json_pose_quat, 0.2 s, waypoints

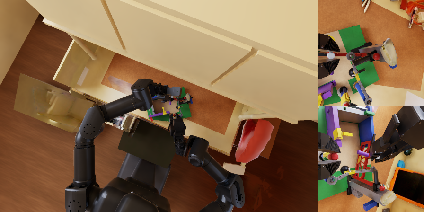R 498 -26 152, 63 33 -71, 47 -88 0, 15. L 602 33 147, 13 -45 -88, -97 -23 -3, 13. Camera 413 46 1126, 11 4 -99, 38 -93 0
{"right": {"position": [0.498, -0.026, 0.152], "rotation": [0.091, -0.896, -0.224, -0.373], "gripper": 0.015}, "left": {"position": [0.602, 0.033, 0.147], "rotation": [0.140, 0.758, -0.605, 0.198], "gripper": 0.013}}

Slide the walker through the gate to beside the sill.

{"right": {"position": [0.500, -0.025, 0.149], "rotation": [0.079, -0.904, -0.197, -0.371], "gripper": 0.000}, "left": {"rotation": [0.140, 0.758, -0.606, 0.197], "gripper": 0.000}}
